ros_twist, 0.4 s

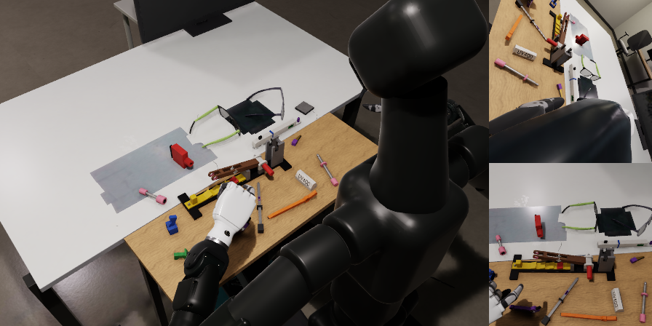R 369 -315 198, 46 75 -48, 74 -3 67, 16, tips -31 89 169, -32 130 175, -33 99 117, -52 101 114, -69 103 109. L 311 154 178, 75 -47 -46, -8 -76 65, 38, tips -7 83 174, -7 140 185, 6 98 122, 25 101 123, 44 103 122. Camera -267 552 1054, 55 -39 -74, -58 -81 0

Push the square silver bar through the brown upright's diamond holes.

right_twist: {linear: {x: 0.000, y: 0.000, z: 0.000}, angular: {x: 0.00, y: 0.00, z: 0.00}}
right_gripper: {position: 0.022}
right_thumb: {thumb_x: 0.000, thumb_y: 0.000, thumb_z: 0.000}
right_index: {index_x: 0.000, index_y: 0.000, index_z: 0.000}
right_middle: {middle_x: 0.000, middle_y: 0.000, middle_z: 0.000}
right_ring: {ring_x: 0.000, ring_y: 0.000, ring_z: 0.000}
right_little: {little_x: 0.000, little_y: 0.000, little_z: 0.000}
left_twist: {linear: {x: -0.040, y: -0.071, z: -0.170}, angular: {x: 0.74, y: -0.40, z: -0.46}}
left_gripper: {position: 0.035}
left_thumb: {thumb_x: 0.000, thumb_y: 0.000, thumb_z: 0.000}
left_index: {index_x: 0.000, index_y: 0.000, index_z: 0.000}
left_middle: {middle_x: 0.000, middle_y: 0.000, middle_z: 0.000}
left_ring: {ring_x: 0.000, ring_y: 0.000, ring_z: 0.000}
left_little: {little_x: 0.000, little_y: 0.000, little_z: 0.000}
